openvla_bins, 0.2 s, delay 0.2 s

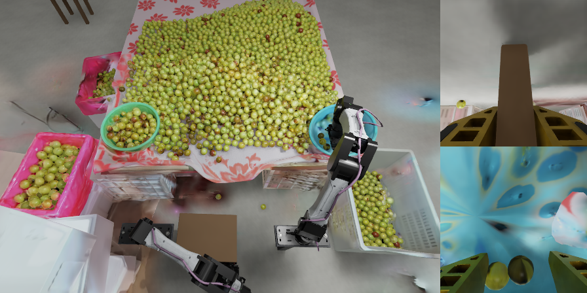R 523 -18 1052, 30 48 82, -1 87 -50, 58. L 39 563 1162, 3 -16 99, -100 -3 2, 28. Camera 1364, -1 -48 -88

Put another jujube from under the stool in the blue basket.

96 156 108 113 139 109 155 128 128 128 128 128 128 47
